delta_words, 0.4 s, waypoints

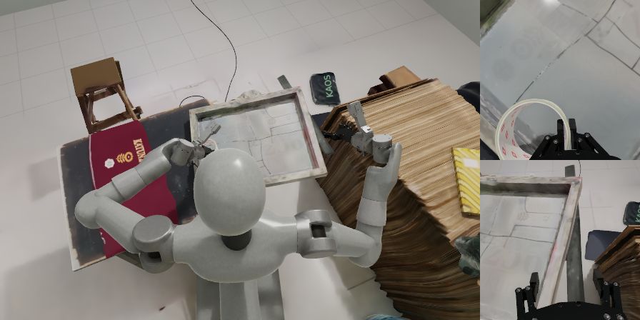R 386 983 678, -36 60 72, 90 1 44, 71. L -111 1121 649, 39 79 47, 79 -3 -61, 7. Camera 1244, 0 88 48, 100 0 0

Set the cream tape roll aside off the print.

L left 155 down 2 away 53 tipnear 3 ccw 7 tipleft 4 close 7
